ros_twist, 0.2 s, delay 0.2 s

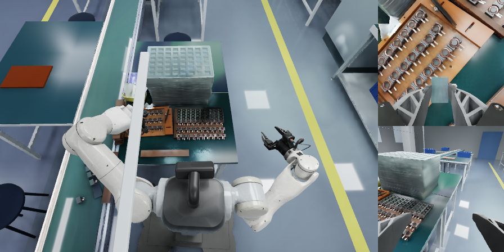R 352 -412 284, 90 35 -27, 37 -93 3, 82. L 481 277 136, 31 -13 -94, -71 -69 -13, 21. Camera -142 31 1204, 50 -3 -86, -2 -100 2

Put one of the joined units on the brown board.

right_twist: {linear: {x: 0.000, y: 0.000, z: 0.000}, angular: {x: 0.00, y: 0.00, z: 0.00}}
right_gripper: {position: 0.082}
left_twist: {linear: {x: -0.252, y: -0.376, z: -0.052}, angular: {x: -0.19, y: 0.23, z: -1.27}}
left_gripper: {position: 0.000}
